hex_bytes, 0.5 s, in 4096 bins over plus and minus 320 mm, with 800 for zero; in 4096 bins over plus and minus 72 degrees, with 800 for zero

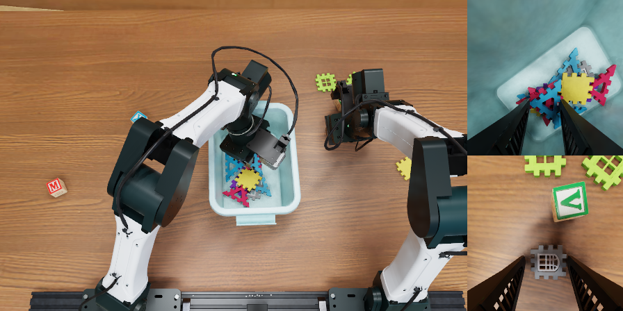R 252 881 385, -7 95 31, 99 2 15, 59. L 34 855 312, 24 95 -18, -56 -2 -83, 42. Camera 896, -1 94 34, 100 1 0

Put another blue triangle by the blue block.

87D7F46798027F67FC6408387CB78D83C7FC810A4E
